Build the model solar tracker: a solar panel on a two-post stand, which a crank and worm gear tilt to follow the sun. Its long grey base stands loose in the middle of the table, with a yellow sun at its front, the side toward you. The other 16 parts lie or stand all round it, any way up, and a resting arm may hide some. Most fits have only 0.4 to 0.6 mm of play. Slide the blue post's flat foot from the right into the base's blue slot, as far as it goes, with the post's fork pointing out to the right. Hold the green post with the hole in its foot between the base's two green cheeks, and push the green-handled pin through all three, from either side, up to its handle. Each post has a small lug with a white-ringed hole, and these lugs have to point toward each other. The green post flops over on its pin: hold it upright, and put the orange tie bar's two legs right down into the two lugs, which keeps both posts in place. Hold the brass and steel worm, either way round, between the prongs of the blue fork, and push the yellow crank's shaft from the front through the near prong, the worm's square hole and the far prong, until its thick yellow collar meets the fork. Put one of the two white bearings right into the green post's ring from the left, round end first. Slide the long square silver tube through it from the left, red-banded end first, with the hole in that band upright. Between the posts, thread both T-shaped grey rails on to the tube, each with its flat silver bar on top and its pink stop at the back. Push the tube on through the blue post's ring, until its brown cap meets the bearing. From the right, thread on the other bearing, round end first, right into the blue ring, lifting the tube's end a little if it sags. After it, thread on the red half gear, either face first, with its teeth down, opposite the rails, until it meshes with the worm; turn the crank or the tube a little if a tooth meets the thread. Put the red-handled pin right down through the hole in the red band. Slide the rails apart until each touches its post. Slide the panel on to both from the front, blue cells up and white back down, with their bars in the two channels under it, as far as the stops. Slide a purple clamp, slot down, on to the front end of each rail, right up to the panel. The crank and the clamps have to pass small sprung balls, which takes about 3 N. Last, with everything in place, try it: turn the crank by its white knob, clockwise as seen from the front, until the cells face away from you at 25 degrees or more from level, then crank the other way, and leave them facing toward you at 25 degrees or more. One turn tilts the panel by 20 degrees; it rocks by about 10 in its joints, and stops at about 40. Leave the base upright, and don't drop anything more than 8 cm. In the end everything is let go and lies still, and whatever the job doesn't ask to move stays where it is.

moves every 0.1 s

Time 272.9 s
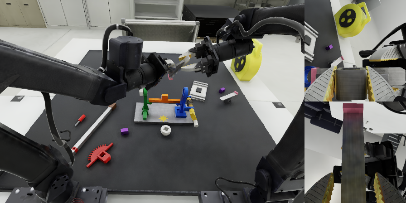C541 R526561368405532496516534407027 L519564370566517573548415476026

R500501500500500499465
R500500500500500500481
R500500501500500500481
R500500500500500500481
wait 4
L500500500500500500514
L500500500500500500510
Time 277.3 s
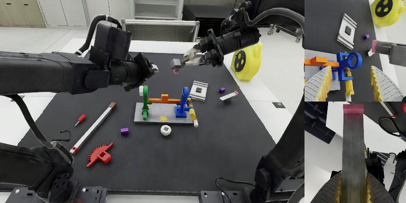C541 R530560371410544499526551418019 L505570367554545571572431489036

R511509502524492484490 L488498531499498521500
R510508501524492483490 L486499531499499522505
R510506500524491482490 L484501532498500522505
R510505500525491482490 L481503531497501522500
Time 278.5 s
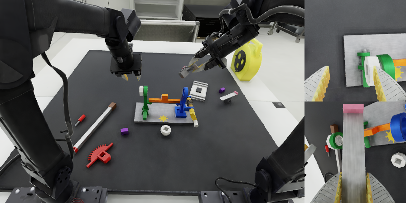C541 R537570376439576521570565468019 L485588383513591539599489494040

R512513503520491479490 L472516518489508517500
R513512504519492478490 L471517515488508515500
R513512504519492478490 L470518513486509514500
R514512505519493477490 L470519510485509513500
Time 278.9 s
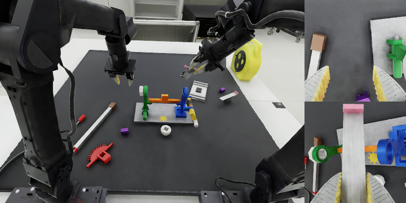C541 R539573378449580531581557484019 L478594384502597523599501489040

R515512505519494477490 L470520509485509512500
R515512505519494476490 L470522505484509511500
R516512506519495476490 L470522503483509510500
R516512506518496476490 L470523499482510508500
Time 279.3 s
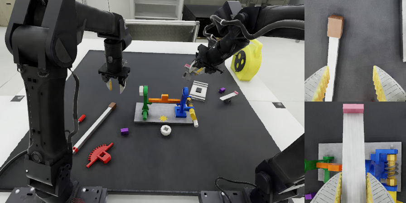C541 R542577382462581544591542500019 L469602383492600501598508479040

R516513505518497476490 L470523497481510507500
R515515504517498476490 L471524492481509506500
R515517502516499477490 L472525490481509505500
R515519500514500479490 L474525484481508504500
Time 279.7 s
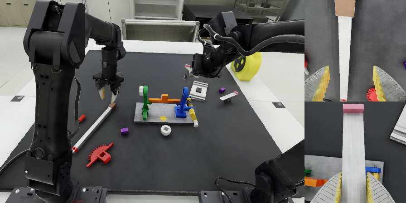C541 R543583385476577560597522511019 L459611376486596474595506469040

R515520498512501481490 L476524483482507503500
R513515497509501484490 L481519486487505502500
R511516495507501487490 L485517485489504502500
R509516495507501489490 L488515483490503502500
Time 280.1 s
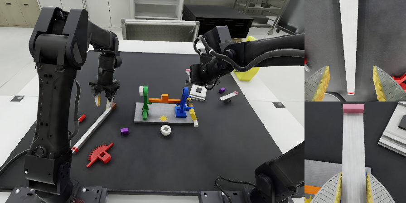C541 R545590385484573566599510513019 L455616371484592463593502464040

R508517493505501491490 L489515482491502503500
R508515493504502492490 L489514484492501503500
R507509494503502493490 L490511490494501503500
R506507494503502494490 L492509496496501502500
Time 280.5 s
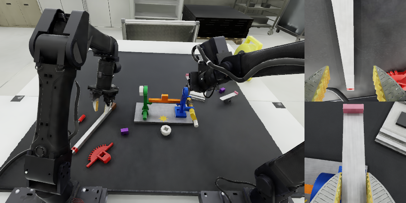C541 R546594384487572568599506513019 L454618367483589458593500463040

R506507495503501495490 L493508498497501502500
R506508495502501495490 L493507498497500502500
R506508494501501495490 L493507498497500502500
R505508494502501495490 L493507498498500502500
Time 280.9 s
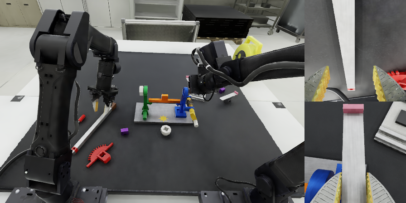C541 R546597383487571569599505513019 L453619367483588457593500463040

R504508495502501495490 L494505499
R505506495501501495490 L497503500
R505504496501501496490 L499502501
R505503496501501496490
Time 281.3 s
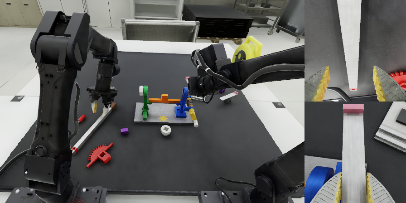C541 R546598383488571570599505513019 L452620366481588456593501462040

R505503497501501496490
R505503497501501496490
R505502497501501496490
R504502497500501496490
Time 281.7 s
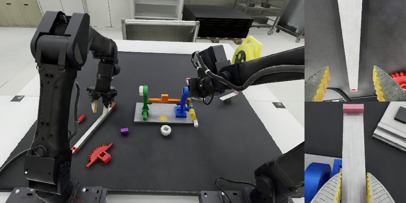C541 R546599382489571570599503512019 L452620366481588456593501462040

R502499499
R502498499
R501499499
hold
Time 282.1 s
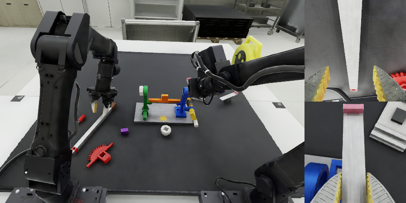C541 R547598382491570570599501512019 L452620366481588456593501462040

hold
hold
hold
hold
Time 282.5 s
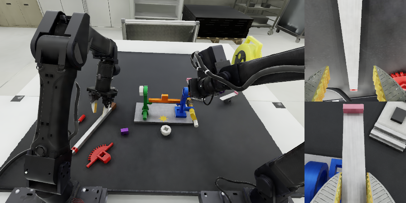C541 R547599382491571570599501512019 L452620366481588456593501462040

hold
L498507496
L497512493499500500500
L496511492
L496510494
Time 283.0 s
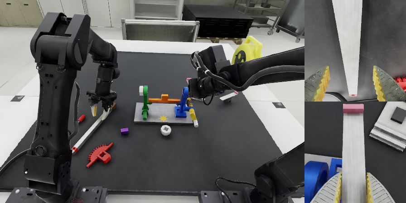C541 R547599382491571570599501512019 L452624365481588455593501462040

L497509495
L497508495
L497507496
L497506496
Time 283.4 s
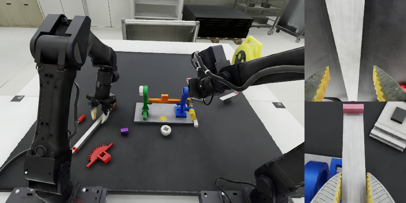C541 R547599382491571570599501512019 L451626363482588455593500463040

L497506496
L497507496
L497504497
L497501498
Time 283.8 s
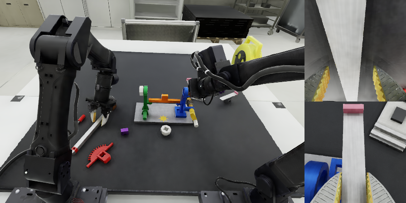C541 R547599382491571570599501512019 L451629362482587455593500463040

L498500500
L498500501
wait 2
L499499501500500500460
L500499501500500500460
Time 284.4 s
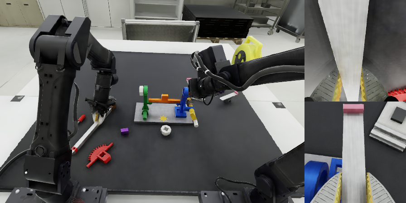C541 R547599382491571570599501512019 L450629362481587455593500462016

L500499501500500500485
L500500501500500500485
L500499501500500500485
L501494500
L501488500
L501477500
L501467502
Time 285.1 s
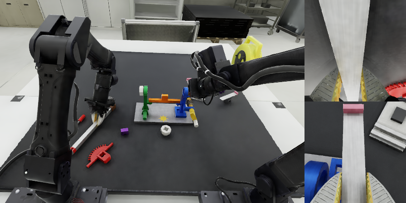C541 R547599382491571570599501512019 L450627359481585451593499462016

L502471507504500500490
L502477510507500499490
L502482509506500499490
L502483508505500499490
